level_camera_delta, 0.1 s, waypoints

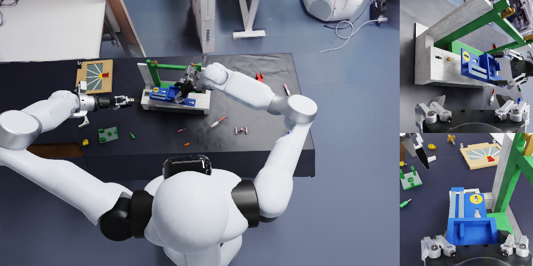R -153 1030 574, -69 71 14, 20 0 98, 80. L -312 985 502, 77 57 29, 62 -77 -12, 90. Camera 1167, -1 94 34, 100 1 0

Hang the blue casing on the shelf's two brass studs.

R470505508501504498459 L500499500500500500500
